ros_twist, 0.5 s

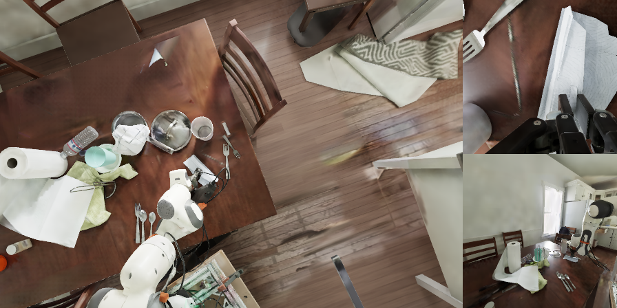R 437 -421 60, 15 -40 -90, -37 83 -43, 9. Camera 380 -548 1429, 4 -3 -100, -56 -83 0

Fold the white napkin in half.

twist: {linear: {x: -0.022, y: 0.053, z: -0.046}, angular: {x: 0.00, y: 0.00, z: 0.00}}
gripper: {position: 0.000}
